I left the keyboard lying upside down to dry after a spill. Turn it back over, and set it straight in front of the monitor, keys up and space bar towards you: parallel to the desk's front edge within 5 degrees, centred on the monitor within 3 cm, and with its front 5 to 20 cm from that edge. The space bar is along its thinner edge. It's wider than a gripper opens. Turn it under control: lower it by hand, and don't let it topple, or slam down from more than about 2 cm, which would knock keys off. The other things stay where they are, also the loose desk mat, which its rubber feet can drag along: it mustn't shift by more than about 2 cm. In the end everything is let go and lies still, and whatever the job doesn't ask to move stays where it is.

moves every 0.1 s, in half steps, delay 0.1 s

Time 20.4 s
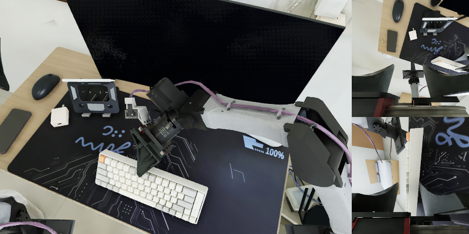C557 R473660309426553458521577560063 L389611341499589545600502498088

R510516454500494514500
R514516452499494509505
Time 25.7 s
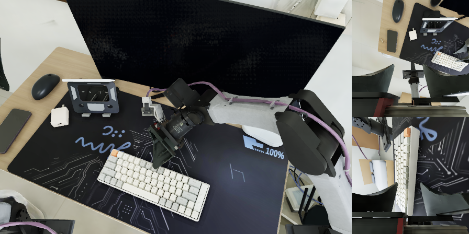C557 R482672320427556461521573565070 L389611341499589545600502498088

R490386527550502497500
R485354524562502500500
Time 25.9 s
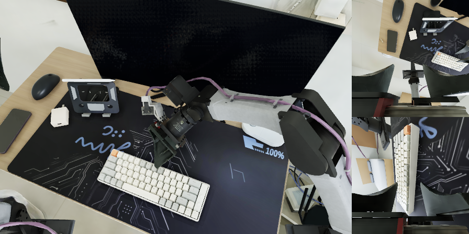C557 R483670320429560462524570567070 L389611341499589545600502498088

R479374522554502504500
R485416524540504504500
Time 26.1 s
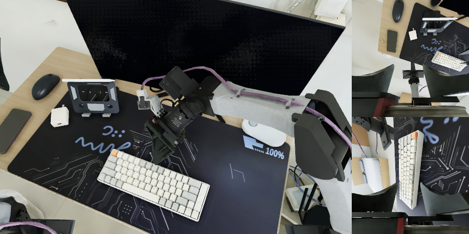C557 R481657320429564470521560577070 L389611341499589545600502498088

R494464527526506500500
R503490525517508496500
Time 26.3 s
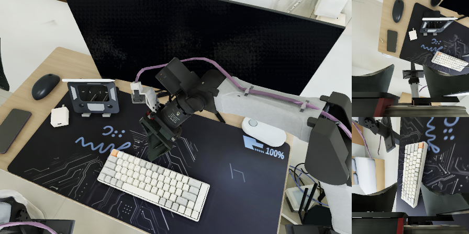C557 R480654320428564472520557580070 L389611341499589545600502498088

R501488524514508497500
R500486522513508499500
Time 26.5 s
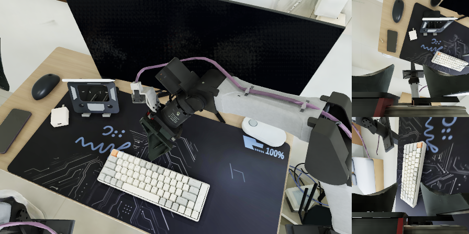C557 R481655321428564473520556580070 L389611341499589545600502498088

R500486519513506499500
R500486519513506499500
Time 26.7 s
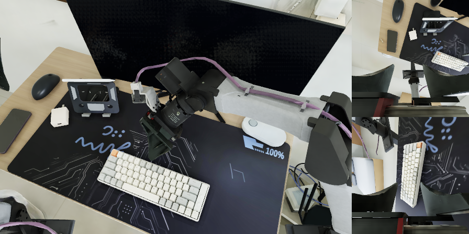C557 R481655321428565473520556580070 L389611341499589545600502498088

R501486520513506499500
R501486520513506499500
R500486519511506498500
R500486519511506498500
R500486519513506499500
R499484521513508499500
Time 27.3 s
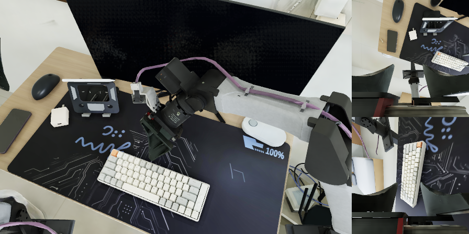C557 R481655321429565473521556580070 L389611341499589545600502498088

R499486521513508499500
R499486521513506499500
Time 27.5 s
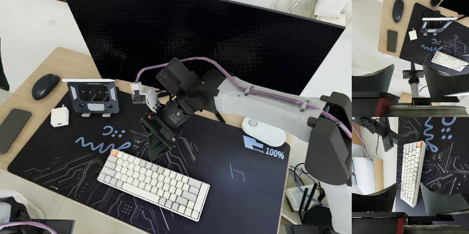C557 R481655321429565473521556580070 L389611341499589545600502498088

R499484521513506499500
R499484521512506500500
R499484521512506500500
R500484519513506499500
R498484518512506500500
R499484521512506500500
R500484519512506500500
R498484518512506500500
R498484518513506499500
R500484519513506499500
R499484521512506500500
R499484521512506500500
R500484519512506500500
R498484518512506500500
R498484518512506500500
R498484518512506500500
R500484519512506500500
R500484519510506499500
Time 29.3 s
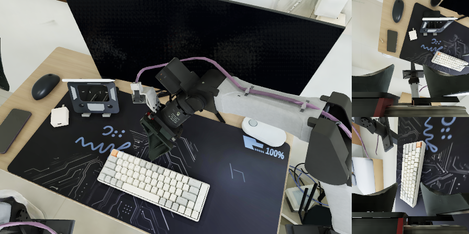C557 R481655321429565474521555580070 L389611341499589545600502498088

R498484518510506499500
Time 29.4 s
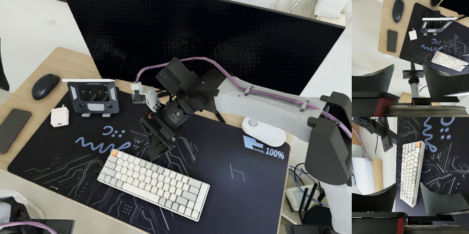C557 R481655321429565474521555581070 L389611341499589545600502498088

done
